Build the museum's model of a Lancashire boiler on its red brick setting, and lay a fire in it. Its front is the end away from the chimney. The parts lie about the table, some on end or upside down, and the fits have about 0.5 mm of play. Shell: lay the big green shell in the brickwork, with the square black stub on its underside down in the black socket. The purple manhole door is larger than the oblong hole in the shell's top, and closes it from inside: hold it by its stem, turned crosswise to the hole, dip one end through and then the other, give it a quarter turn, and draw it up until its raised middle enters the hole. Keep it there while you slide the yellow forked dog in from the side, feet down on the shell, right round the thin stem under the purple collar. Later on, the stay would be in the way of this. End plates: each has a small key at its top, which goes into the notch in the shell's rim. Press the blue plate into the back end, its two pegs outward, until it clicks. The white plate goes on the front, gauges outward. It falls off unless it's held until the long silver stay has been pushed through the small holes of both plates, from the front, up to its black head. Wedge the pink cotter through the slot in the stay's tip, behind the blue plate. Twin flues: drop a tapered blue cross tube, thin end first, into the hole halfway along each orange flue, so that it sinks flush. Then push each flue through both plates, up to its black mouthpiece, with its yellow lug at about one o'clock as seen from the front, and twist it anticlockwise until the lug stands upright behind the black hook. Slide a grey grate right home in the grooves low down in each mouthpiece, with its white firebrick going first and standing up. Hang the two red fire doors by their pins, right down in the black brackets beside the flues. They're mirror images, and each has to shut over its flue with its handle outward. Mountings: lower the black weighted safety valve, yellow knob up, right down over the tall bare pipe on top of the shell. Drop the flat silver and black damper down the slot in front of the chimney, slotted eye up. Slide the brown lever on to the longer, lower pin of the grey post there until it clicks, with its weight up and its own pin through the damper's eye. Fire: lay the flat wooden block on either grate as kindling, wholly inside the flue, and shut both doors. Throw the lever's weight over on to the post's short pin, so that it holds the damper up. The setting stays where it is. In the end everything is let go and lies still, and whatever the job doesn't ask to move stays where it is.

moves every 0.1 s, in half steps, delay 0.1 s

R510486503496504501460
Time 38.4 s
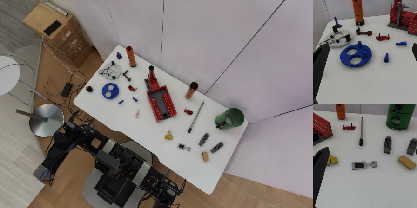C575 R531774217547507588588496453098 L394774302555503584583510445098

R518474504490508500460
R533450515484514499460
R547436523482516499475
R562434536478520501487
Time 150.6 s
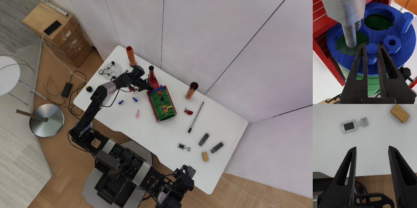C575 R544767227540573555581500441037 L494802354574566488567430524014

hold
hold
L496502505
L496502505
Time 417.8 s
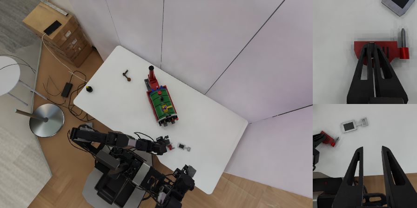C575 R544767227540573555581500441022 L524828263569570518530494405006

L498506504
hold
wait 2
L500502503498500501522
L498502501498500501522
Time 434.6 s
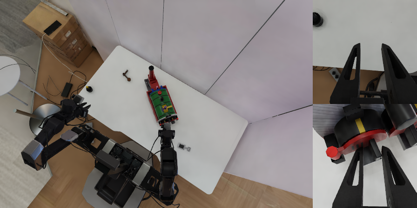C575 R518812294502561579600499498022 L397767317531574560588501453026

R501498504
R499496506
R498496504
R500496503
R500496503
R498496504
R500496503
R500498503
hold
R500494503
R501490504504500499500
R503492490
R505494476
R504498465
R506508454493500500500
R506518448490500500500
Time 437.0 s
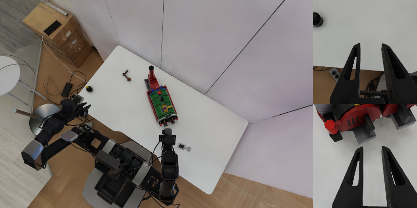C575 R519811286502559581600500498022 L397767317531574560588501453026

R501506492
R500502497
hold
hold
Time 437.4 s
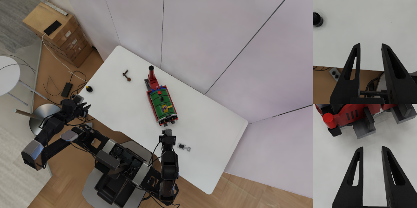C575 R519812285502561579600500498022 L397767317531574560588501453026

hold
hold
R510504497495508504540
R521508495492518509540
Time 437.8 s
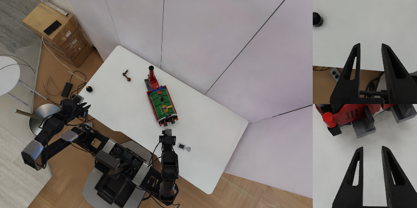C575 R519812284502562579600500497028 L397767317531574560588501453026

R536508488485532516535
R545508484479542523515
R551506482479548525505
R551506482479552528500
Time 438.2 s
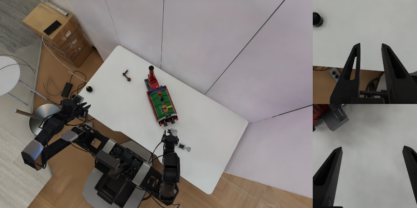C575 R526815281511572568595511472069 L397767317531574560588501453026

R547510480477554529500
R546508481480554530500
R543510481480554530500
R538514477478556531500
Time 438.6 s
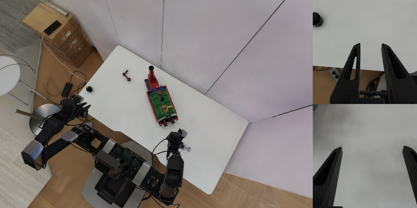C575 R535818276517585550574523436069 L397767317531574560588501453026

R535510477478558531500
R533506473477558529500
R531498472479558528500
R530494470479560525500
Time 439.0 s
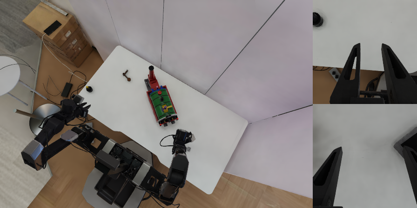C575 R541819269514595529536522409069 L397767317531574560588501453026

R528490467479562523500
R524490465479562523500
R522490462478560521500
R519492461477558519500
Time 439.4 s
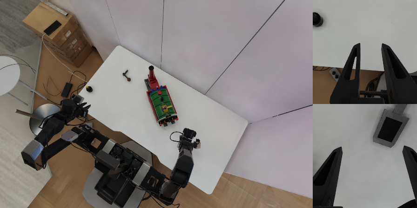C575 R546818262506599510491510401069 L397767317531574560588501453026

R514500475484540512500
R509506486490524507500
R504508495497510502500
R503506500
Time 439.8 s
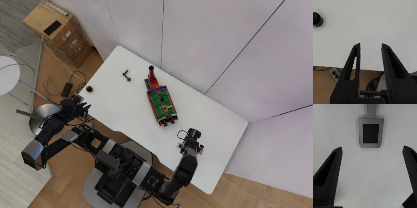C575 R548818257500600499466499406069 L397767317531574560588501453026

hold
hold
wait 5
R498516501502500499489
R498530501502502499489
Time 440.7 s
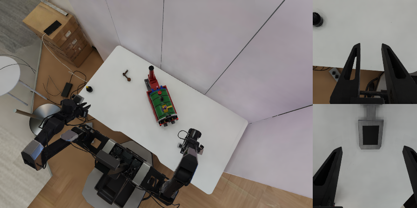C575 R549818257500600500465500406067 L397767317531574560588501453026

R495536496498502501493
R495526494
R498520497
R499518498
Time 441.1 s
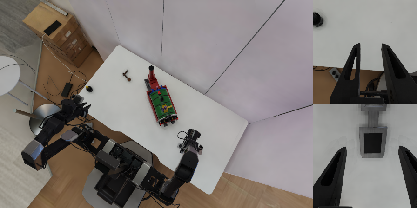C575 R549824257500600500464500407059 L397767317531574560588501453026

R497518500
R495518496
R496516498
R498516497
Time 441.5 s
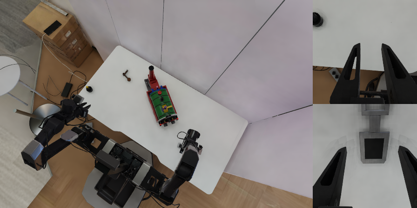C575 R549827257500600500464500407059 L397767317531574560588501453026

R498514497
R498508497
R496502498
hold
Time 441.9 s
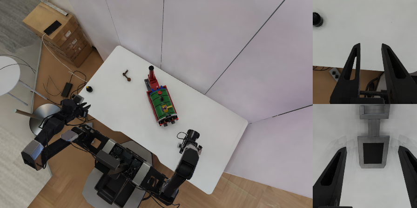C575 R549829257500600500464500407059 L397767317531574560588501453026

hold
R497504500
R499508498
R499510498
R499510498
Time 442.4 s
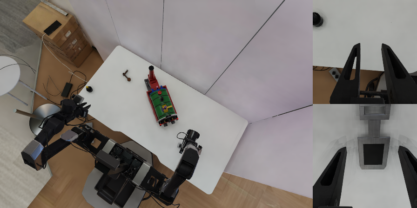C575 R549830257500600500464500407059 L397767317531574560588501453026

R499510498
R499512498500498500500
R499512498
R499510498
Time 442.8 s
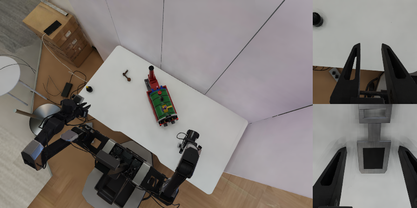C575 R549831257500600500464500407059 L397767317531574560588501453026

R499506498
hold
hold
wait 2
R499502498497500500460
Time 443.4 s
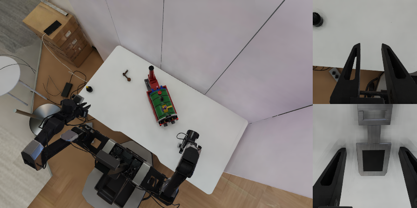C575 R549832257500600500464500407059 L397767317531574560588501453026

R500502500497500500460
R500502500500500500460
R500502500500500500466
R500502500500500500466
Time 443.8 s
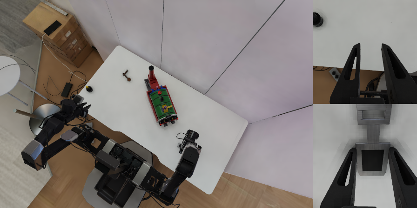C575 R548832257500600500464500407035 L397767317531574560588501453026

R500502500500500500466
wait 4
R499478506500496497490 L518492507499506498500
R498454511502490493490 L534486512496512495500
R489432536507470482490 L564470523496524488500
R484420562513450471490 L583460528495532484500
